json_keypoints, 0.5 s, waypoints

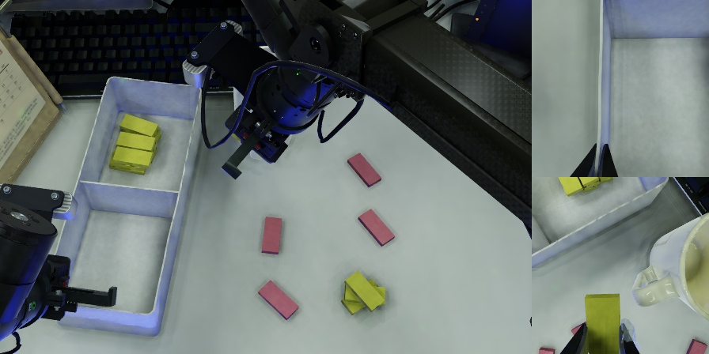R 388 -22 138, 22 30 -93, 82 -58 1, 19. L 260 189 60, 56 -8 -83, -14 -99 0, 2. Camera -5 -5 711, 51 -4 -86, -1 -100 4
{"right": {"points": [361.5, -57.9, 249.2, 372.0, -11.0, 137.5, 403.8, -33.4, 137.9]}, "left": {"points": [193.3, 198.1, 158.8, 258.8, 177.7, 59.8, 261.9, 199.6, 59.7]}}

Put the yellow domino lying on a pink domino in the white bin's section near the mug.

{"right": {"points": [393.3, 43.3, 219.3, 406.7, 95.6, 111.2, 431.7, 83.6, 112.1]}, "left": {"points": [193.2, 198.2, 158.8, 258.8, 178.7, 59.7, 261.6, 198.8, 59.6]}}
